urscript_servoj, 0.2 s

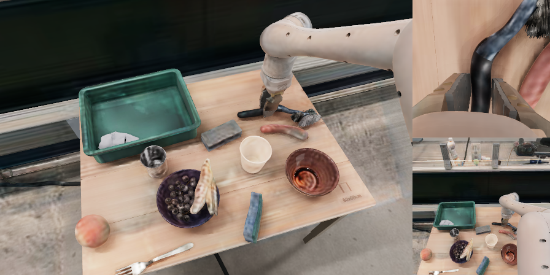R joints -3 60 26 58 -24 66 -66, 685 -213 19, 0 0 -100, -100 2 0, 28. Camera 188 164 736, 53 -18 -83, -32 -95 0
servoj([-0.0532, 1.0453, 0.4521, 1.0146, -0.4133, 1.1573, -1.1508])
rq_move(211)

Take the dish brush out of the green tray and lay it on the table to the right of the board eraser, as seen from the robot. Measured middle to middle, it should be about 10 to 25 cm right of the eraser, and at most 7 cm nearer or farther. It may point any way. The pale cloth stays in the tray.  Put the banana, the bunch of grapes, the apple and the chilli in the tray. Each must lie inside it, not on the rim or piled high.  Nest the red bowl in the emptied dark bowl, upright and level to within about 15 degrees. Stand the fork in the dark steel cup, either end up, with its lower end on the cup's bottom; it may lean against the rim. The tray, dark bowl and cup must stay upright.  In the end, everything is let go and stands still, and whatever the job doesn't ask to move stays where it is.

servoj([-0.0559, 1.0482, 0.4521, 1.0166, -0.4151, 1.1533, -1.1517])
rq_move(167)
